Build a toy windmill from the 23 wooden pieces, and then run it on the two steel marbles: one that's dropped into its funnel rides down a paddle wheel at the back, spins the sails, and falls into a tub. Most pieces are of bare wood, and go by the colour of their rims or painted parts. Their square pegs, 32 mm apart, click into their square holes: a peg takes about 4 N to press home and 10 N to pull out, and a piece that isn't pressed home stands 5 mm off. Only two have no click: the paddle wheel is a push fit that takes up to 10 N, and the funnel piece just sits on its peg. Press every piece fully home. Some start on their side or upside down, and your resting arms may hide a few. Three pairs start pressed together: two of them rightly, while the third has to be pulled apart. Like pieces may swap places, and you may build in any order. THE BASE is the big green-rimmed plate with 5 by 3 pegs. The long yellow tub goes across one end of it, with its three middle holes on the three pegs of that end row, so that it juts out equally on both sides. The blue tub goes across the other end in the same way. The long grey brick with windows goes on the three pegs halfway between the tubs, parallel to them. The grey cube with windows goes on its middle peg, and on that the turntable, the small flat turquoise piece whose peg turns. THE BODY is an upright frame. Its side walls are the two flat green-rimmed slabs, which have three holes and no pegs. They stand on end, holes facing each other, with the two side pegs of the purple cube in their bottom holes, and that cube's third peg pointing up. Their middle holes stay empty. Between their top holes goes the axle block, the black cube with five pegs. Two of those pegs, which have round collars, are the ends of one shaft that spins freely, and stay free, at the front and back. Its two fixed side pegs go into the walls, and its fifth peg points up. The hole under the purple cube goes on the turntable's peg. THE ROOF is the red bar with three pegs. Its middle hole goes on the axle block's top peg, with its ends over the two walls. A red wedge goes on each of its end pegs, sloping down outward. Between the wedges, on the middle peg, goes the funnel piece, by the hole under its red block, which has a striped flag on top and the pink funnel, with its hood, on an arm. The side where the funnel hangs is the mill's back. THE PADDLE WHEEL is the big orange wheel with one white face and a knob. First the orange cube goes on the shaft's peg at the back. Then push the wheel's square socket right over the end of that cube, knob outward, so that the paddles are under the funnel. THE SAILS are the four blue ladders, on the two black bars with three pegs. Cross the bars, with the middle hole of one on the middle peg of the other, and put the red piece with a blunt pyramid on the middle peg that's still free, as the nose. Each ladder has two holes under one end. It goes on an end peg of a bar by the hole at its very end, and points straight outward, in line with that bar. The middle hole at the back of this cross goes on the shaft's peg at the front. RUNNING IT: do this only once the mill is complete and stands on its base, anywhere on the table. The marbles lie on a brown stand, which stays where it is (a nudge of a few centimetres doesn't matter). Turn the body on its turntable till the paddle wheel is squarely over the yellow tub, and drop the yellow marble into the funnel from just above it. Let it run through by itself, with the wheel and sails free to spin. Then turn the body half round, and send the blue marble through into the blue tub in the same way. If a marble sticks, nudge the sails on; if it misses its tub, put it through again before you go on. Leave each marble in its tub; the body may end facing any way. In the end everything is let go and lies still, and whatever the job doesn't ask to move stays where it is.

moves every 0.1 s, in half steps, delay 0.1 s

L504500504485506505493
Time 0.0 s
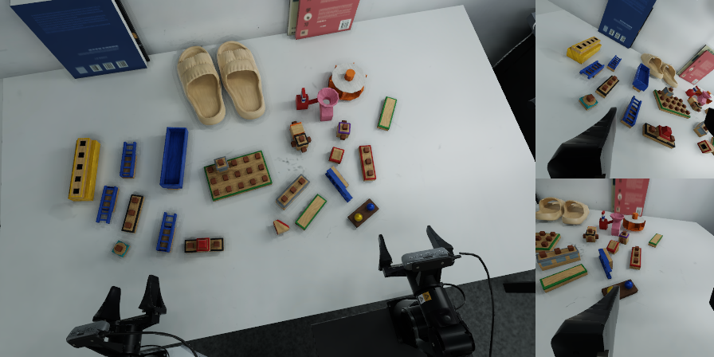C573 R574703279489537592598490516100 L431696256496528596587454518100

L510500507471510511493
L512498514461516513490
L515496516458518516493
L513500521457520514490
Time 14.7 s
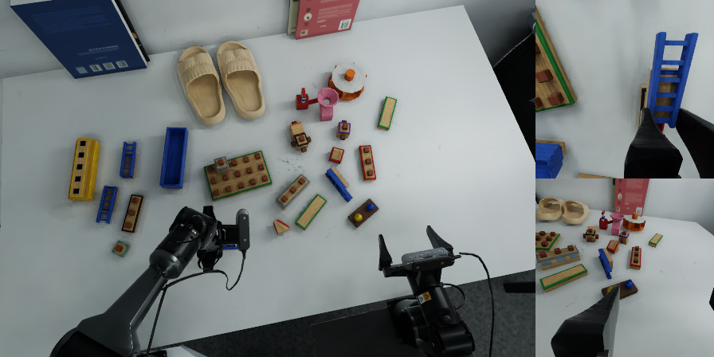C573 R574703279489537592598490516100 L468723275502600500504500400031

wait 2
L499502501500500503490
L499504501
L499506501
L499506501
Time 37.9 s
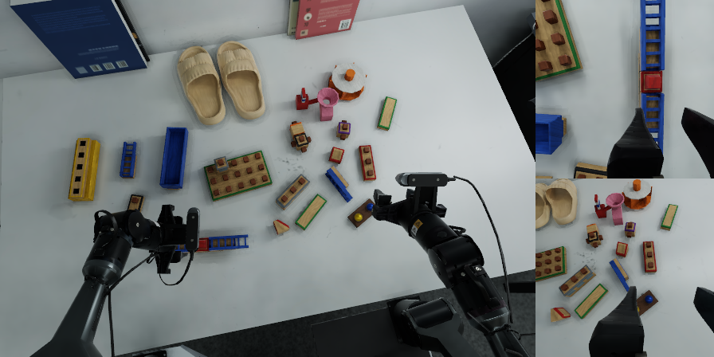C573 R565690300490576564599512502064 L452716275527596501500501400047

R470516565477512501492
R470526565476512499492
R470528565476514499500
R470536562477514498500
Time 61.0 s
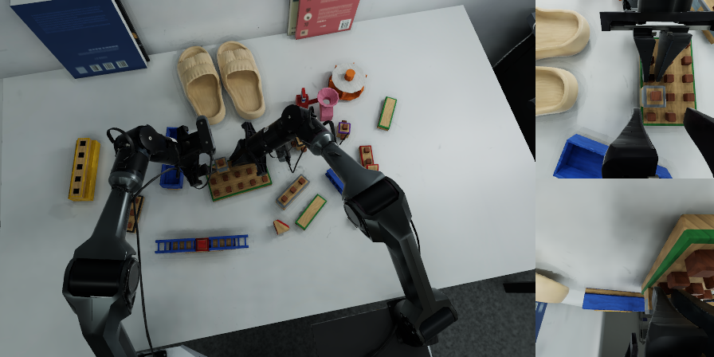C573 R478727329431570482527501404013 L467715325547587515527502404051

L504504498
hold
hold
hold
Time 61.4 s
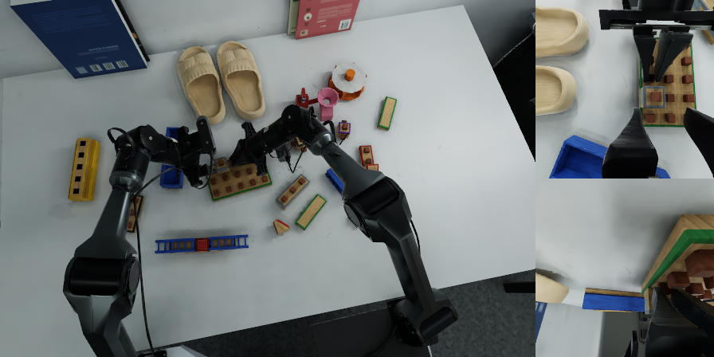C573 R478727329431570482527501404013 L467715324547587515528501404051

hold
L507516501
L513530504
L516538504
L517538505
L516530507
L513524507
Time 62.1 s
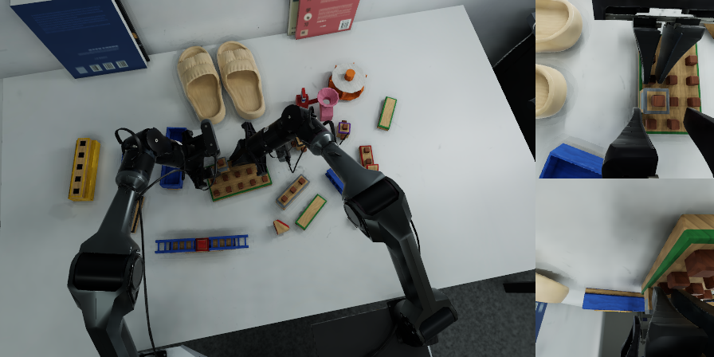C573 R478727329431570482527501404013 L469720324548587513528499404051

L510518504
L510518504
L510518504
L510520504
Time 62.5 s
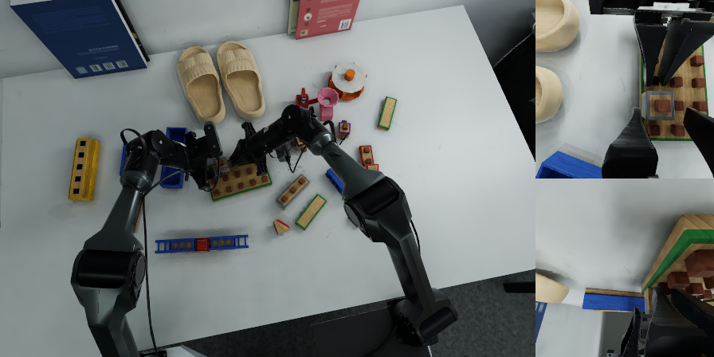C573 R478727329431570482527501404013 L470723325548587513529499404051

L509516503
L507510504
L506506503
L504504504503502500466
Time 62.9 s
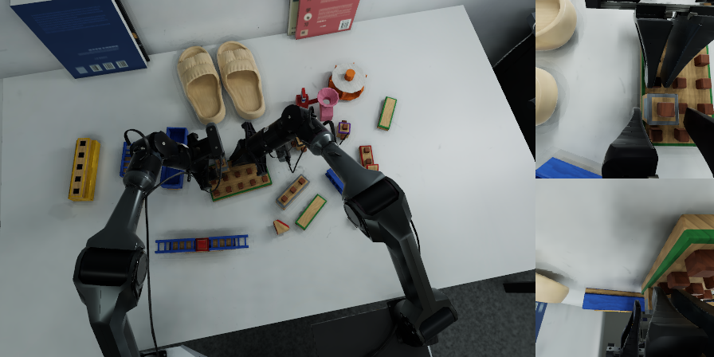C573 R478727329431570482527501404013 L470725325548587513529499404051

L504502504503502500466
L503502503503502500480
L504502501503502500487
L504502498503504500487
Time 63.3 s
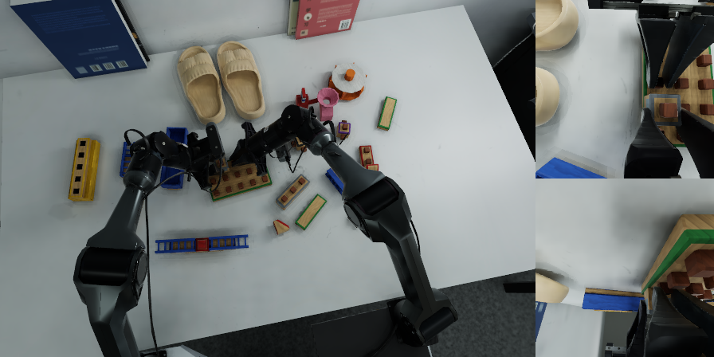C573 R478727329431570482527501404013 L470725325548587514529499404031

L504502498500502500487
L504502498
L504502498
L503502500
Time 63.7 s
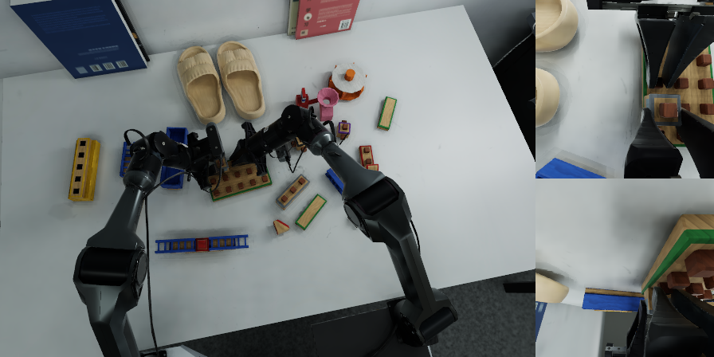C573 R478727329431570482527501404013 L470725325548587514528500404031

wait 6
L500496500
L497492500
R506516497498498496490 L500476506504498498490
R511532494497498492490 L503460514510498495490
R521558489495496485490 L509434522515496492490
R529580486494494480490 L514408526521496489490
R536594482492494476490 L517392532525494485490
R533590482491494478490 L515396531524496486490
R532588483492494479490 L517398529522496488490
R526570486494496483490 L511412521517496491490
R522556488494496486490 L508422515512498492490
R518548489495496487490 L506430514511498494490
R515542490495498490490 L503434511510498495490
R514536491495498490490 L502438510508498497490
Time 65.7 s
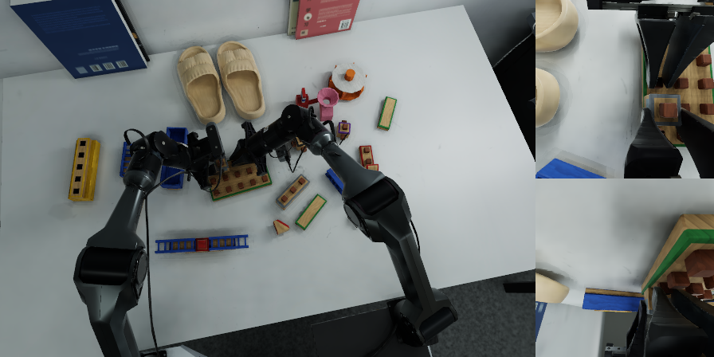C573 R478727329431570482527501404013 L470725325548587514528499404031

R512532492497498492490 L500442508507498498490
R511528494497498492490 L499446504506500497490
R508522494497498494490 L497450503504500498490
R507518496 L496454502
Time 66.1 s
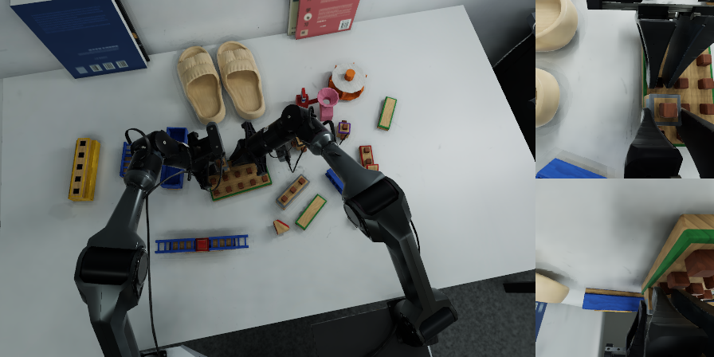C573 R478727329431570482527501404013 L470725325547587513528499404031

R506514497498498496490 L496458499501500499490
R506514497 L496458499
R506514497 L496456499
R506514497 L496456499
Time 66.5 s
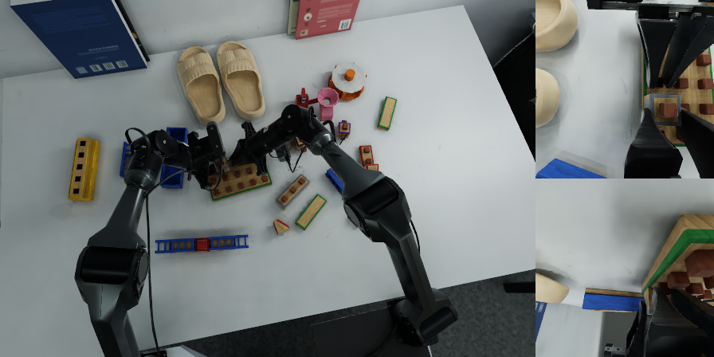C573 R478727329431570482527501404013 L470725325547587513528499404031

R506514497 L496458499
R506514497 L496458499
R507516496 L496456499
R506514497 L497460500
R506514497 L499462501
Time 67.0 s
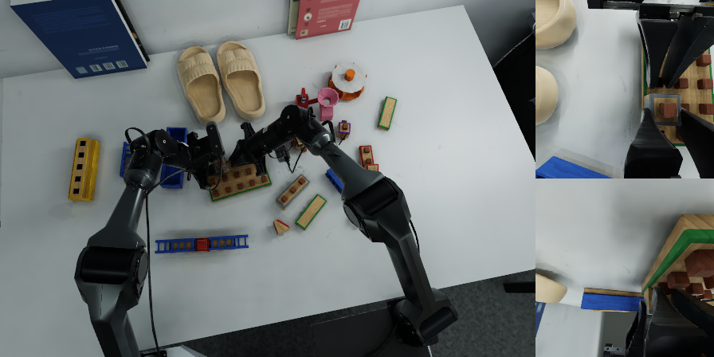C573 R477726329431570481527501404013 L470725325547588511528497404031

R507514498 L502466504507500498490
R508516500 L503472506506500497490
R511520500 L506476505506500497490
R514524500 L506480505
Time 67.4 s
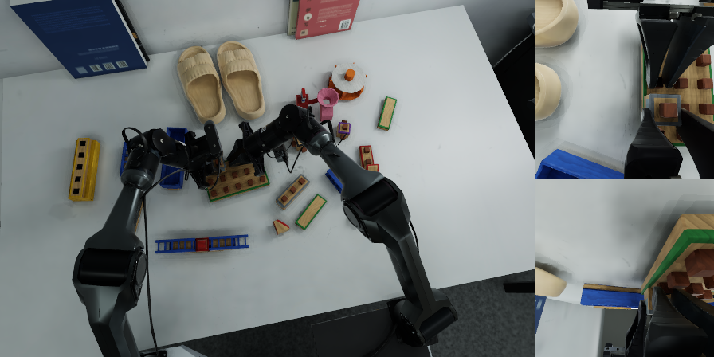C573 R476725329431569481527501404013 L469724325546588512529498404031

R514526500500500494490 L507486504
R514528500498500493490 L507488504
R514532500498498493490 L506492503
R514534500498500493490 L506494503
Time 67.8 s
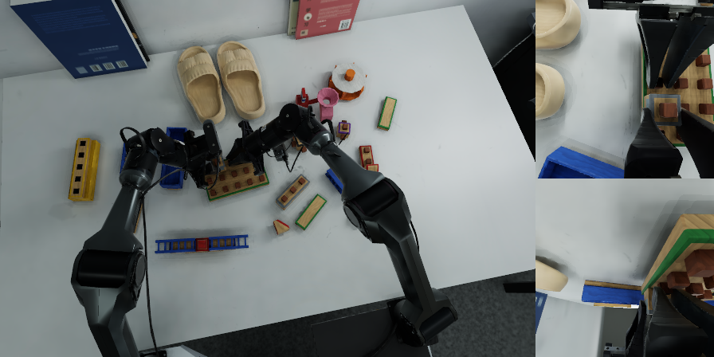C573 R476724329430569482527502404013 L469722325546588512529498404031

R515534498498500493490 L506496503
R515534498498500493490 L506496503
R515534498498500493490 L506496503
R514536497497500492490 L504498501
R514536497497498492490 L504498501
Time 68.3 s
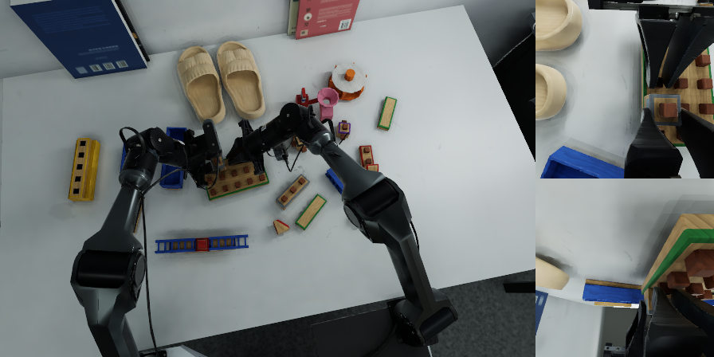C573 R476723329430569482527502404013 L469722325546588513528499404031

R514536497497498492490 L504500501
R514536497497500492490
R513538495497500492490
R513538495497500492490
R513538495497500492490
R500500500500500500490 L500500500
hold
R501506499
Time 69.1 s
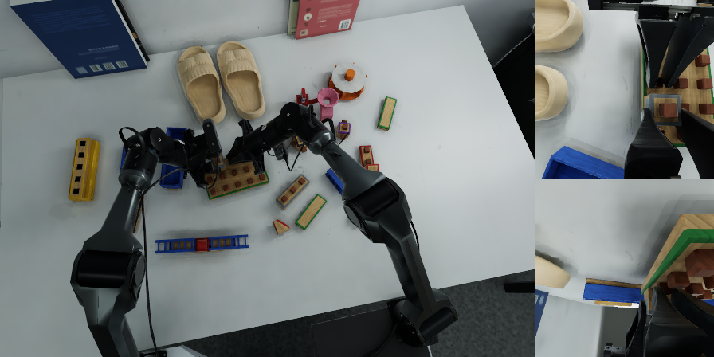C573 R476723329430569482527503404013 L469721325547587513528499404031

R503508500
R503510500 L500506497
R503512500 L500506497
R503512500 L490482496
R503512500 L481460494
R503512500 L476440497503500500490
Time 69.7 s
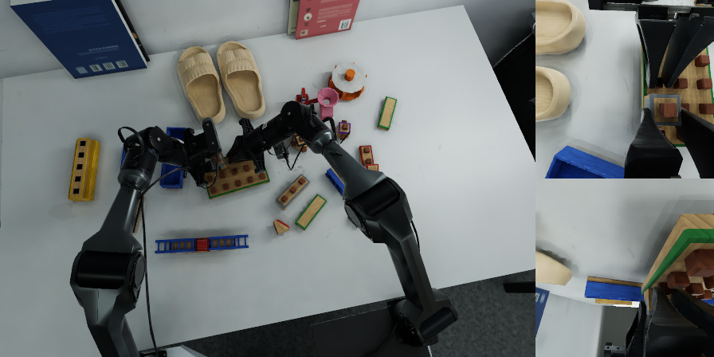C573 R476721330429568482527503404013 L469720326547587514529500404031

R504518498 L473426500507500501490
R508528497 L479440499
R513540498498498493490 L486456500
R518552498498498490490 L490468502
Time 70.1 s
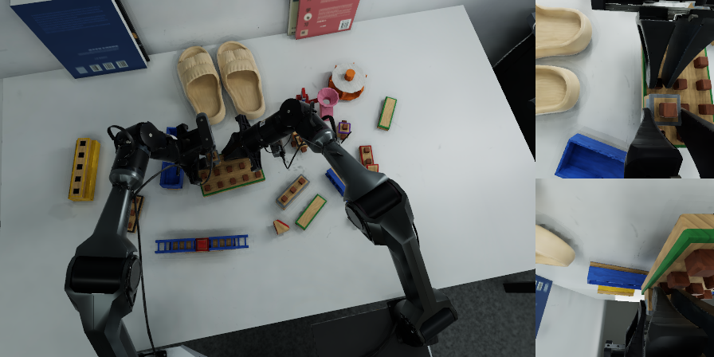C573 R474716329426566483526505404013 L466714326546587514528501404031

R518556498497498489490 L490472502
R518558498497498489490 L490474502
R518558498497498489490 L493474502
R521558498497498489490 L493476502
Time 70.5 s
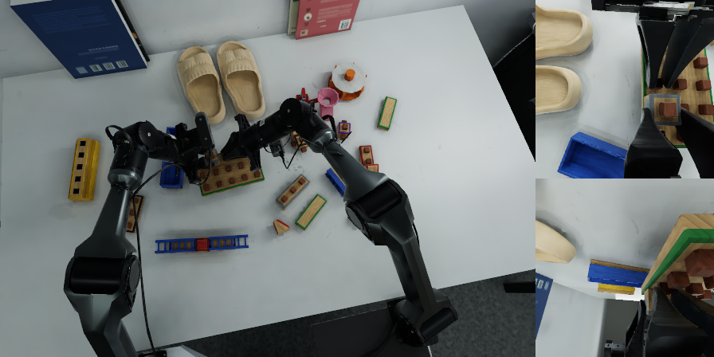C573 R474715329426565484526505404013 L466713326546587515528501404031

R523562499498498487490 L494482503
R524566498497498486490 L497486503
R525570499497498486490 L499492501
R525572499495498485490 L499496501
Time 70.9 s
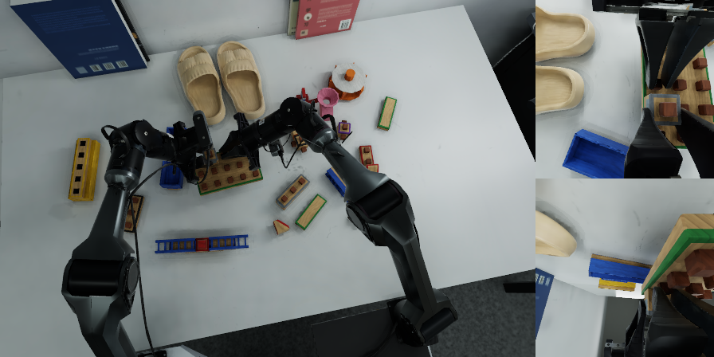C573 R473713329425564484526506404013 L465711326547587515528502404031

R525574499497498483490
R525576499497498483490
R527578498495498485490
R527578498495498485490
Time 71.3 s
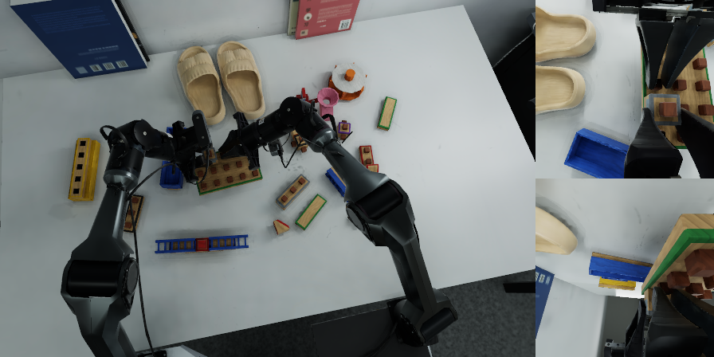C573 R472712329424563484526507404013 L465710326547587516528502404031

R535606492491496472490 L507482507504498498490
R543634486487494461490 L513464512511498497490
R545640484486494459490 L516460512511498497490
R543636483486496462490 L515466511510498495490
R526562486489500479490 L495534506496496504490
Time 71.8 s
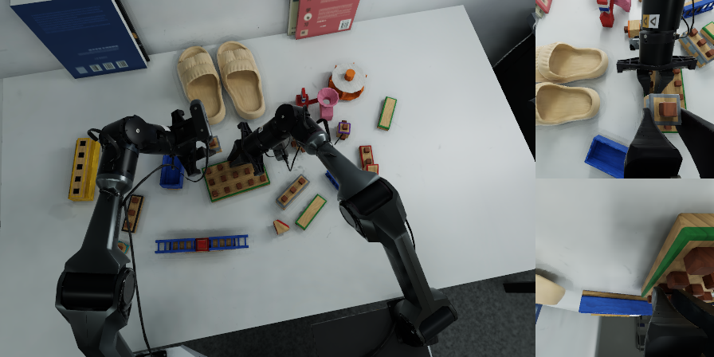C573 R477727329435573480529500404013 L471692328553580527528514405031

R529556489491500475490 L475596507482494513490
R527554489489500476490 L469616507478494518490
R525552491491502478490 L468618505478494518490
R515530495493502490490 L462628506474494516490
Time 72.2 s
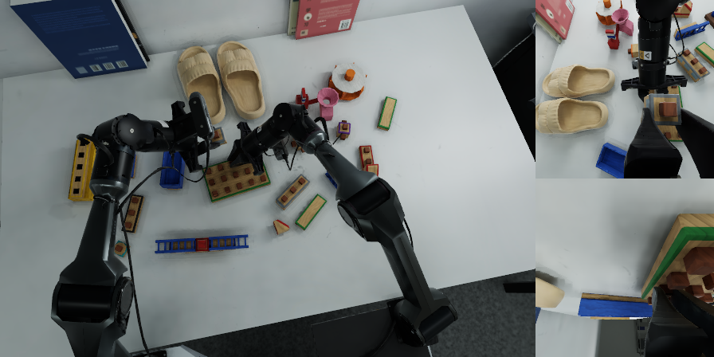C573 R477727329437575480529499404013 L473685328556577531528517406031

R507514498494504497490 L458634504472494515490
R504504501496504502490 L456640503469494515490
R504506501496504502490 L458638504472494515490
R506508500 L459636506472494515490
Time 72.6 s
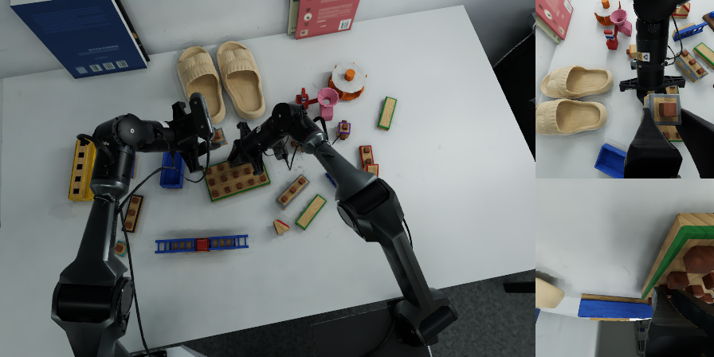C573 R477727329438576480529499404013 L473685327556577530527517405031

R506508500496504502490 L459636506472494515490
R506506503496504502490 L459636506472494515490
R502496504497504506490 L459638506472494518490
R502496504496504504490 L459638506472494518490
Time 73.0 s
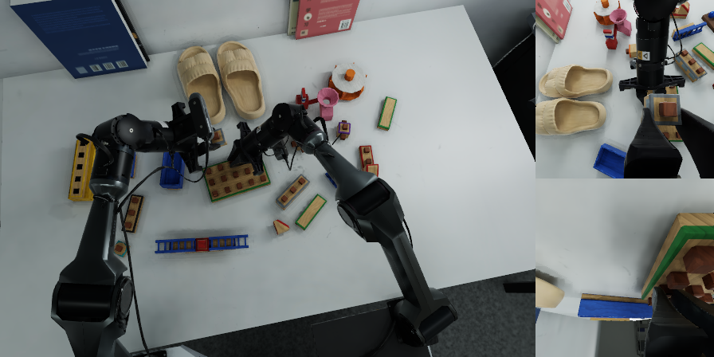C573 R477727329438576480529499404013 L473686327557577529527515405031

R500490506499504507490 L463624504477496516490
R496482507499506510490 L465610503479496516490
R495478509499506510490 L468606503481496515490
R492474509500506511490 L468606503479496516490
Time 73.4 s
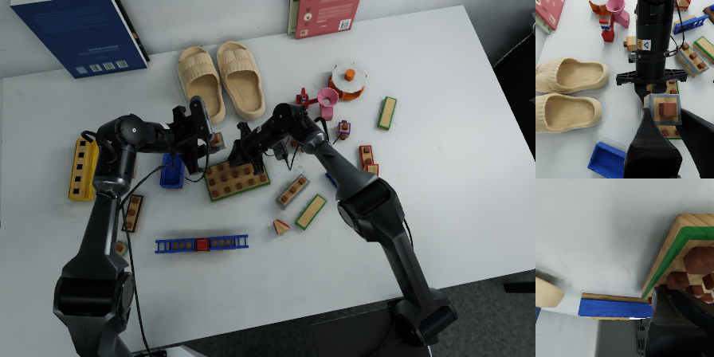C573 R477727329437575480529499404013 L472690327556579526527512405031

R492468509500506511490 L466606504479496516490
R490464510500506514490 L468606503481496515490
R489460509500504514490 L468604503481496515490
R489460509502504513490 L468602503481496515490
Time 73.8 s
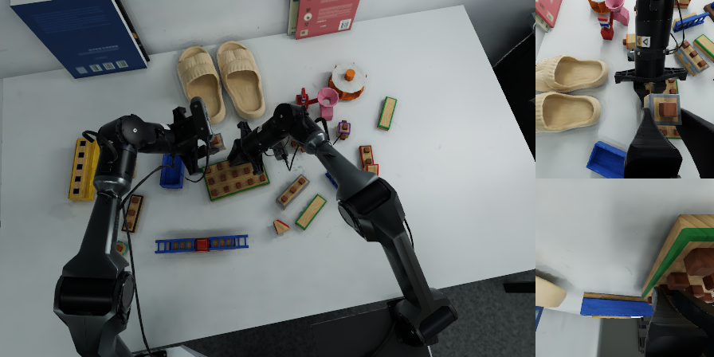C573 R476727330436574481528500404013 L472692327555579525527512405031

R490462507500504511490 L468600503481496515490
R492462506500504511490 L468600503481496515490
R492462506500504511490 L468600503481496515490
R492462506502504510490 L468600503481496515490
R493462504502504510490 L472586504483496512490
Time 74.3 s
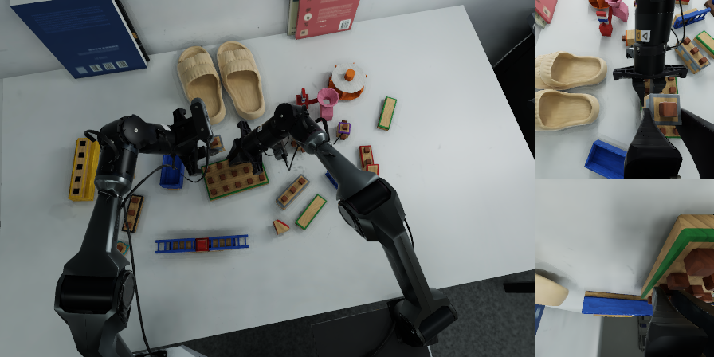C573 R476727330435573481527500404013 L471695327554581523527510404031

R494466503500502508490 L482558502490498507490
R494468503502500507490 L492528503496498504490
R496472502 L497508503
R497474503
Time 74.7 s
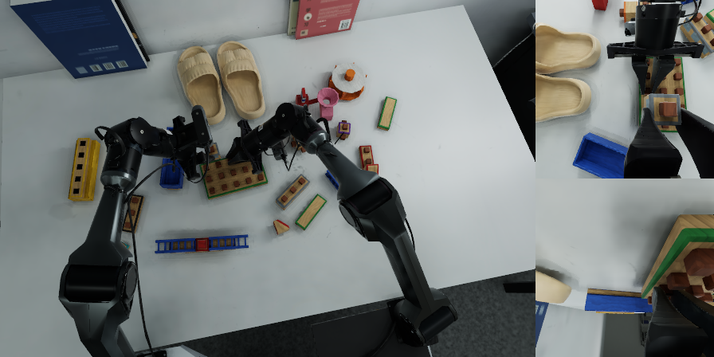C573 R476726330432572482526500403013 L467704326550585519528505404031

R497480503
R499488501
R500494500
hold
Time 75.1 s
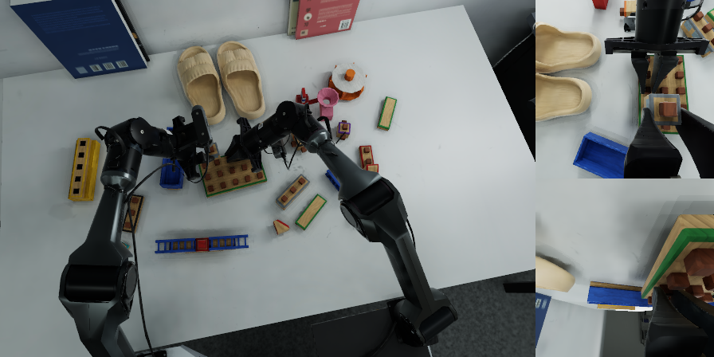C573 R475723331431571483526502403013 L467704327549585519528505404031

hold
hold
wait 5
R501506501500500497490
R504512501500500494490
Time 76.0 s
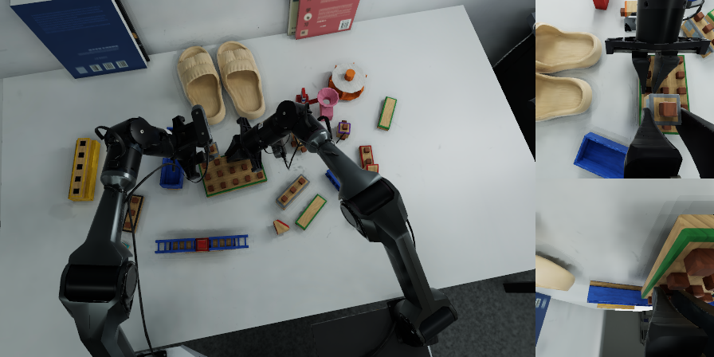C573 R475723331431571483526502403013 L467704327549585519528505404031

R504518501500502492490
R506522500498502490490
R506528500498502490490
R504532498500500492490
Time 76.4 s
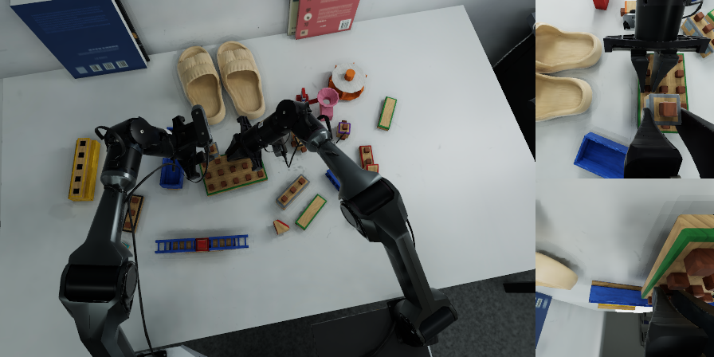C573 R476723332432572484526503403013 L467704327549585519528505404031

R501530496498500493490
R501528496497500494490
R498526496
R498524496
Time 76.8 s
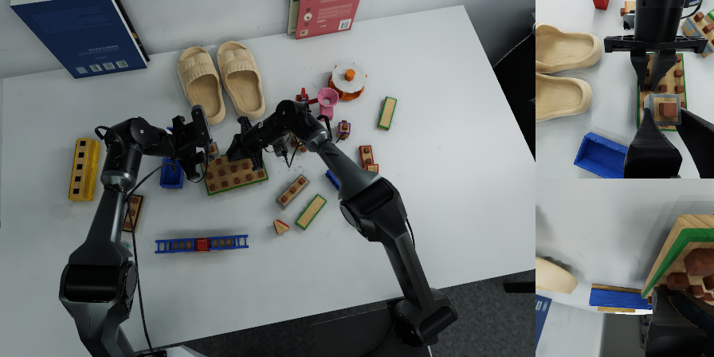C573 R476724332433573484526502403013 L467704327549585519528505404031

R498520496
R500520494
R500516497
R500512497
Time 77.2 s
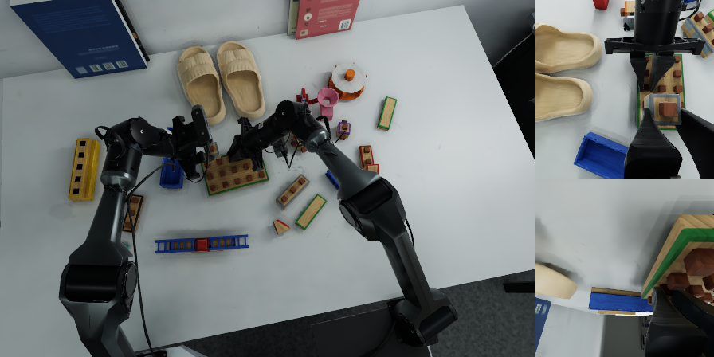C573 R476725332434573484526501403013 L467704327549585519528505404031

R499506499
hold
hold
hold
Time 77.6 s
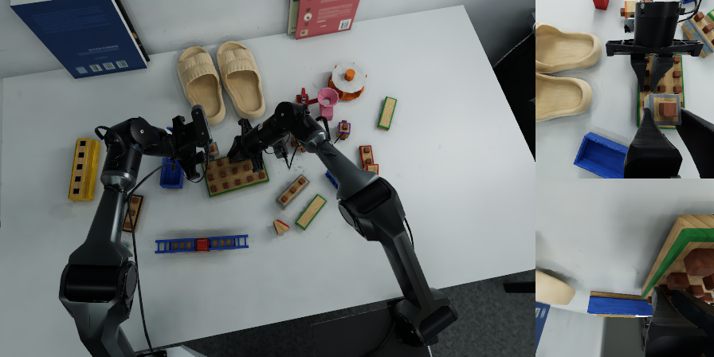C573 R477727332435574483525501403013 L467704327549585519528505404031

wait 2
R501500501500500500515
R501500501500500500515
R500500500501500499510
hold
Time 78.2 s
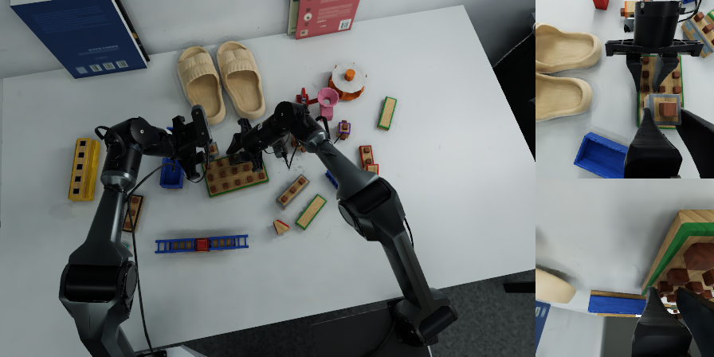C573 R476726332435574484525501403026 L467704327549585519528505404031

hold
hold
R517460508501500501500
R533418517504500504500
R527424512
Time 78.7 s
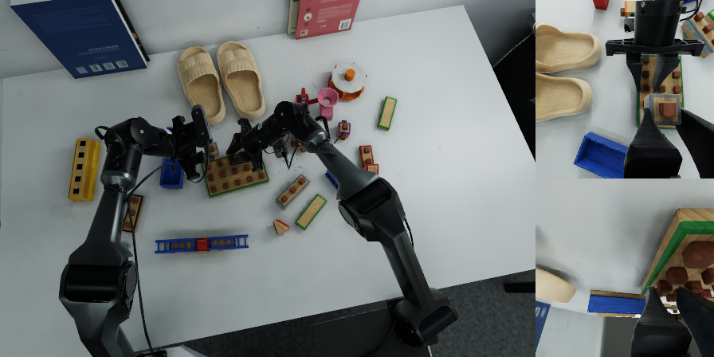C573 R477725332435574483526501403027 L467704327549585519528505404031

R522448512
R513480507
R507498501
R506500500
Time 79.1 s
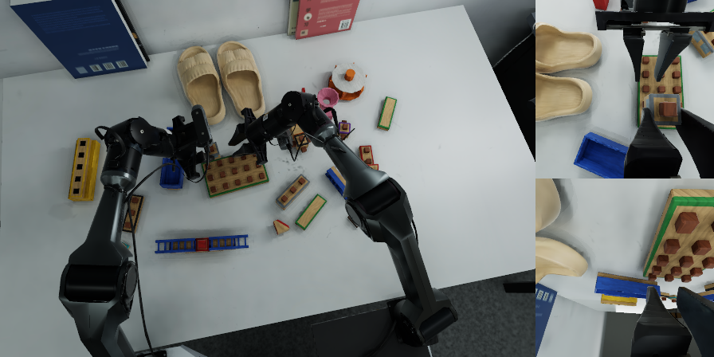C573 R479716334433573485526504403027 L467704327549585519528505404031

R506498500
R506500500
R504500501
R503498503
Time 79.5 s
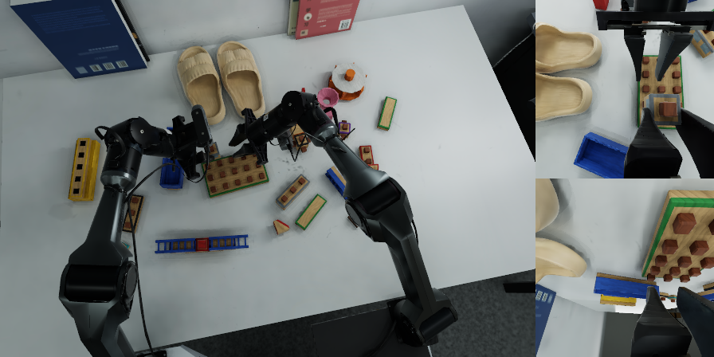C573 R479716333433573485526503403027 L467704327549585519528505404031

hold
hold
hold
hold
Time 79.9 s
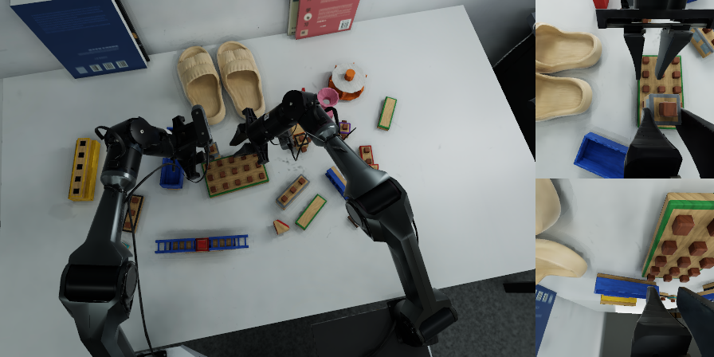C573 R480716333434573485526503403027 L467704327549585519528505404031

R520480511513498498500
R540460521524496498500
R546454527530494498500
R553450528534492499500
R558452526537492496500
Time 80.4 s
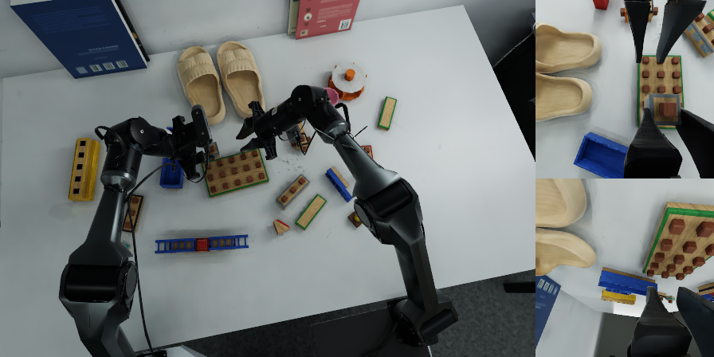C573 R485709336435575490528512405027 L467704327549585519528505404031

R552460524534492496500
R554458521534492496500 L528510493496490502490
R559456519535492495500 L556520490492480506490
R553462517531492493500 L565524486490478507490
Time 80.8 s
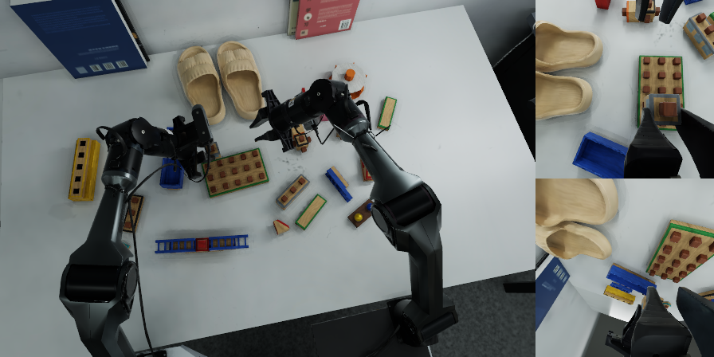C573 R494701339436577501533528410027 L469705327548585520532504405031

R557460515532492492500 L574520479493476507490
R561460513535492489500 L574516476496474507490
R557466509534492490500 L566512479497474506490
R558464508534492490500 L567510478499476504490
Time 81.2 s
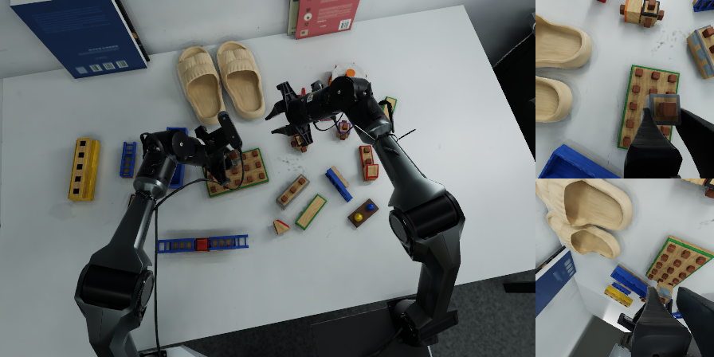C573 R504693341439578511538541417027 L481710324542588521544501410031

R561464508534490488500 L570508475500474503490
R557468507531490488500 L566506476501476501490
R560468504532490486500 L570502472503478500490
R561468499532490486500 L571500468506478497490
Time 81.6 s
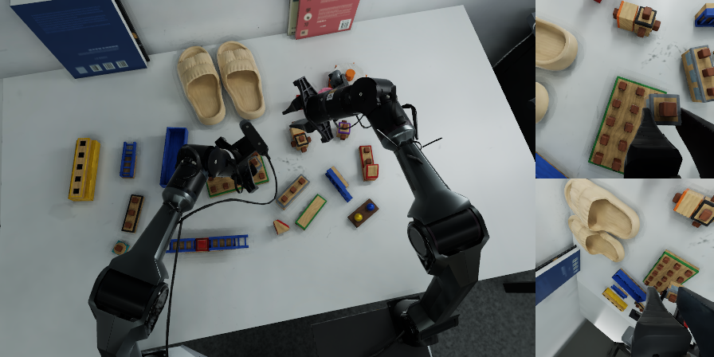C573 R513687341442579521545552427027 L493713320537589525556501417031

R558472499531492485500 L568498468506480497490
R559472498531492485500 L568496465505482494490
R555474497529492483500 L563494468507484493490
R549478497526492486500 L556494470507486493490
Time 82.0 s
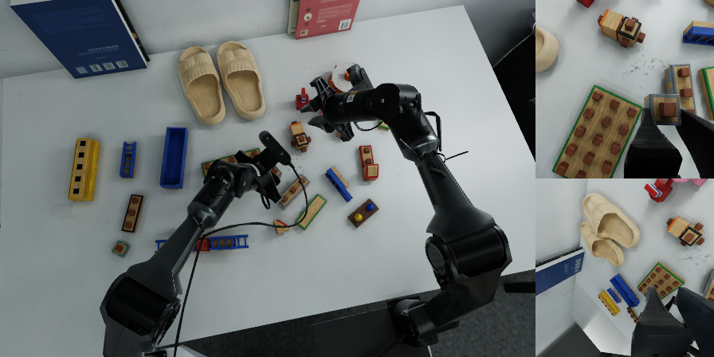C573 R523681340447579530552559438027 L505714314535589530565501424031

R540482499522494488500 L546492477507490493490
R524492501515496492500 L535498480507492496490
R513498504508496494500 L526500484506494497490
R504502504506498497500 L522502485506496497490
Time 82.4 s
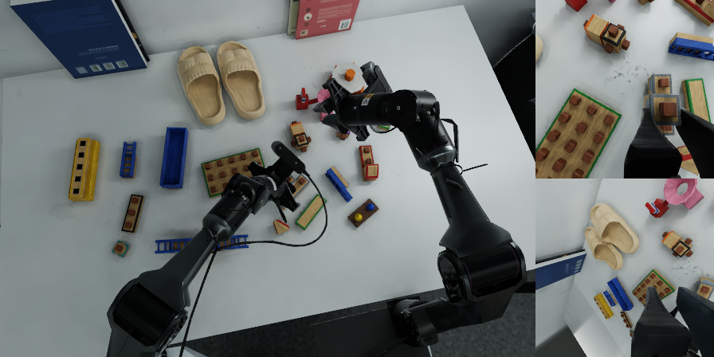C573 R528677339450578536556562445027 L512715310536587534570500428031

R503504506 L518502489
R502504504 L517500491
R502504504 L514500491504500498490
R502502504 L512502492
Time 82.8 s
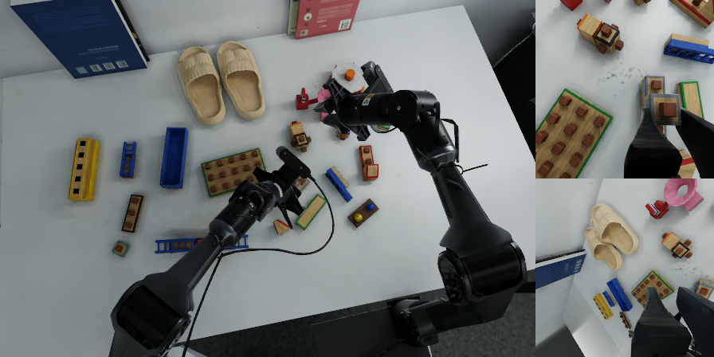C573 R529677339450578536557562446027 L515716309536586536571499430031

L508506494
L507508496
L504508496
L503506497
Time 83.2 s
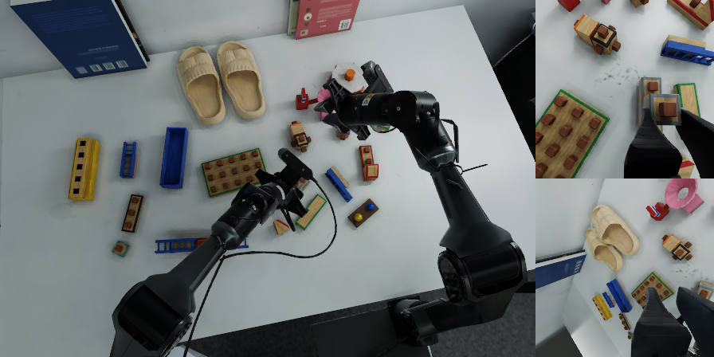C573 R529678340450578537558562447027 L516717308537586536572499430031

L503506497
L501504496
L501504496
L501504496
hold
